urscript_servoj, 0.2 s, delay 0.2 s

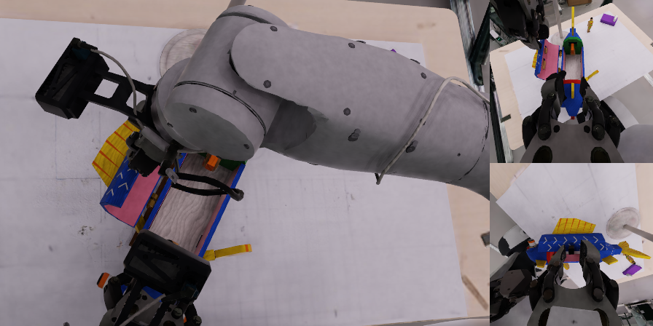R joints -23 -89 6 -81 -34 18 79, 347 128 221, 11 19 -97, 88 -48 0, 26. L joints 112 -36 -39 -133 74 36 -9, 210 100 232, 75 -41 -52, -47 -88 0, 24. Camera 147 199 852, 26 -28 -92, -8 -96 27
servoj([-0.3962, -1.5614, 0.1050, -1.4124, -0.5854, 0.3194, 1.3851]) # right
rq_move(199) # right
servoj([1.9547, -0.6342, -0.6799, -2.3227, 1.2927, 0.6358, -0.1513]) # left
rq_move(203) # left

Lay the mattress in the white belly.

servoj([-0.3877, -1.5562, 0.1143, -1.4317, -0.5808, 0.3229, 1.3971]) # right
rq_move(197) # right
servoj([1.9637, -0.6032, -0.7094, -2.3165, 1.2051, 0.5861, -0.0791]) # left
rq_move(119) # left
